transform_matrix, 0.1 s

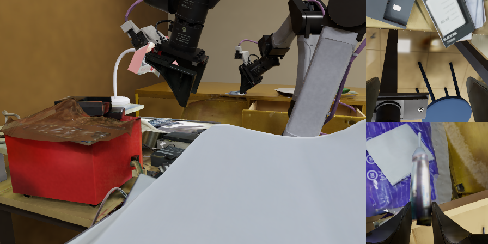R 268 -530 139, 78 -24 -58, -21 -97 13, 19. L 243 171 223, 34 -12 -93, 12 -98 17, 86. Camera 1 770 321, 37 -90 -24, -92 -39 0
right matrix: 0.595 -0.212 0.775 0.268 -0.026 -0.969 -0.245 -0.530 0.803 0.125 -0.582 0.139; gripper: 0.019
left matrix: 0.932 0.121 0.343 0.243 0.170 -0.978 -0.117 0.171 0.321 0.167 -0.932 0.223; gripper: 0.086

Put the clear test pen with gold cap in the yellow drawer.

right matrix: 0.541 -0.221 0.812 0.224 0.024 -0.960 -0.278 -0.592 0.841 0.170 -0.514 0.159; gripper: 0.000
left matrix: 0.931 0.120 0.345 0.243 0.170 -0.978 -0.118 0.171 0.323 0.168 -0.931 0.223; gripper: 0.087
